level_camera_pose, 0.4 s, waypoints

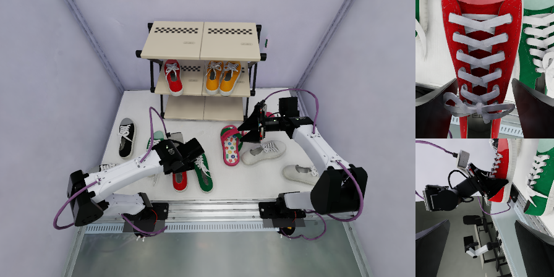R 129 595 369, -97 23 11, 23 97 3, 88. L -134 718 276, -15 88 46, 98 5 21, 71. Camera 849, -1 86 50, 100 1 0
R532649342403523511523597503088 L467679319485588546598505521071

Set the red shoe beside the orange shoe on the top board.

R527652343404526503526596507088 L473669321513584553598497482030
